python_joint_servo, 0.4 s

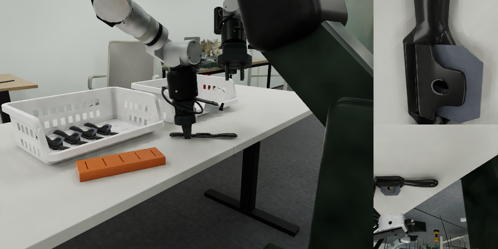R joints -75 -78 98 -115 -113 42 -8, 166 -173 173, -38 44 -81, -76 -65 0, 37. L joints -69 25 -97 -86 53 56 138, 199 22 15, -8 -7 -99, -65 76 0, 21. Camera -387 640 307, 66 -69 -30, -73 -69 0
right.servo_j([-1.313, -1.364, 1.706, -2.000, -1.970, 0.732, -0.143])
right.gripper.move(0.037)
left.servo_j([-1.213, 0.443, -1.687, -1.499, 0.929, 0.977, 2.409])
left.gripper.move(0.021)

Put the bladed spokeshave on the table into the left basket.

right.gripper.move(0.038)
left.servo_j([-1.213, 0.447, -1.687, -1.502, 0.925, 0.977, 2.407])
left.gripper.move(0.000)
